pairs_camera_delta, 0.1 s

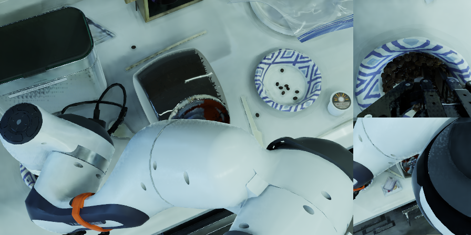R -240 122 1114, 0 33 94, -9 94 -33, 15. Camera 1118, 0 -33 -94

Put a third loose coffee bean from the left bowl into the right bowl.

rotation rx=+0.0 ry=+0.1 rz=+0.0 grip=-15
